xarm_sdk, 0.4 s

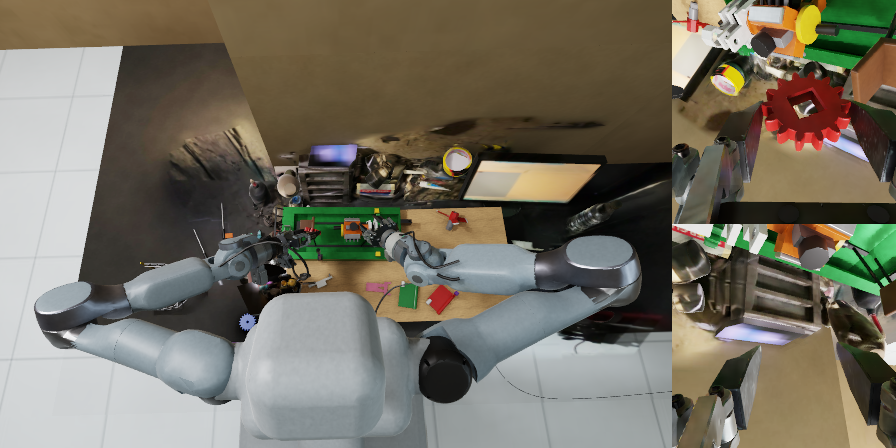R 395 -124 385, 62 40 -68, -51 86 4, 51. L 375 53 357, 43 -65 -62, 31 76 -58, 54. Camera 60 -28 1460, 29 0 -96, -3 -100 -1
right.set_servo_cartesian([395.1, -123.9, 385.1, 176.7, 46.9, -151.7])
right.set_gripper_position(428)
left.set_servo_cartesian([374.5, 53.0, 357.2, -137.2, 31.9, -176.3])
left.set_gripper_position(449)

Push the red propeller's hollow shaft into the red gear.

right.set_servo_cartesian([424.3, -245.6, 387.0, 176.3, 30.8, -174.3])
right.set_gripper_position(437)
left.set_servo_cartesian([385.5, -32.5, 348.7, -156.0, 40.2, -208.8])
left.set_gripper_position(329)
